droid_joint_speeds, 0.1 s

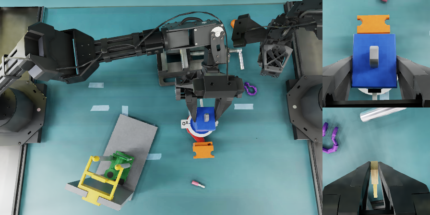R joints -37 -10 49 0 58 -23, 132 -292 62, -4 -7 -100, 97 -25 -2, 7. L joints 11 53 -51 -44 96 98, -43 -99 128, -71 0 -70, 0 100 0, 46. Camera -142 2 673, 23 2 -97, -1 -100 -2

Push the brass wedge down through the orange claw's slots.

[0.00, -0.45, 0.34, 0.50, -0.38, 0.00, 1.00, 0.00, 0.00, 0.01, 0.00, 0.00, 0.00, 0.57]
